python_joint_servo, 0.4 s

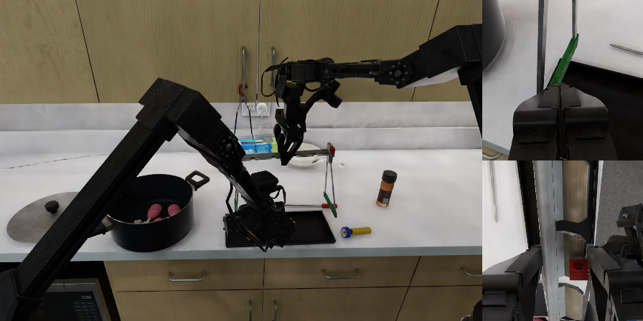R joints 25 34 -24 0 79 112, 474 -82 244, 1 0 -100, -100 -2 -1, 33. L joints -51 49 6 -90 -63 37, 444 26 100, 85 35 -39, 38 -93 -1, 0. Camera -189 44 591, 88 -3 -47, -3 -100 0
right.servo_j([0.440, 0.589, -0.411, -0.006, 1.379, 1.955])
right.gripper.move(0.033)
left.servo_j([-0.894, 0.858, 0.110, -1.571, -1.108, 0.651])
left.gripper.move(0.000)

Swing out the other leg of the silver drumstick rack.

right.servo_j([0.438, 0.589, -0.411, -0.007, 1.379, 1.955])
right.gripper.move(0.000)
left.servo_j([-0.889, 0.852, 0.117, -1.569, -1.110, 0.644])
